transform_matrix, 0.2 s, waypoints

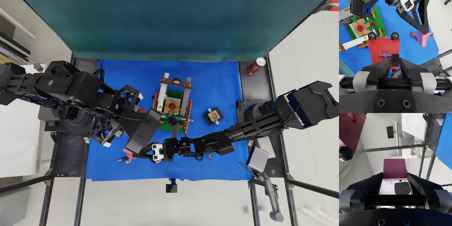R -187 107 299, -13 99 -8, -8 -9 -99, 52. L -91 126 377, -12 -12 -98, -87 50 5, 15. Camera -147 15 801, 21 -2 -98, 2 -100 2
right matrix: 0.988 -0.081 -0.132 -0.187 0.125 -0.089 0.988 0.107 -0.092 -0.993 -0.078 0.299; gripper: 0.052
left matrix: -0.484 -0.867 -0.123 -0.091 -0.859 0.497 -0.122 0.126 0.167 0.046 -0.985 0.377; gripper: 0.015

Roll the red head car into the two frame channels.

right matrix: 0.874 -0.485 0.012 -0.175 -0.010 0.007 1.000 0.131 -0.485 -0.874 0.001 0.257; gripper: 0.011
left matrix: -0.484 -0.866 -0.122 -0.091 -0.859 0.497 -0.121 0.126 0.166 0.047 -0.985 0.377; gripper: 0.000
